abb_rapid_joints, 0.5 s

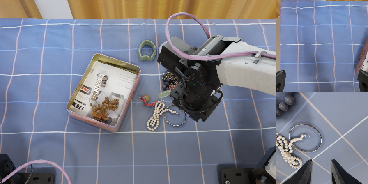R joints 45 87 56 -60 0 88, 172 -136 82, -1 0 -100, -68 -74 1, 23. L joints 13 75 92 -79 7 12, 277 357 305, 48 0 -88, -1 -100 0, 90. Camera -87 1 718, 45 -1 -89, -2 -100 0
T_ROB_R: MoveAbsJ [45.3,87.0,56.1,-59.8,-0.2,87.8], vmax, fine, tool0;
T_ROB_R: g_MoveTo 23.1;
T_ROB_L: MoveAbsJ [13.4,74.8,91.6,-79.1,6.5,12.2], vmax, fine, tool0;
T_ROB_L: g_MoveTo 89.6;

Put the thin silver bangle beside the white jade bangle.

T_ROB_R: MoveAbsJ [45.6,91.3,48.9,-48.2,-0.2,88.0], vmax, fine, tool0;
T_ROB_R: g_MoveTo 24.3;
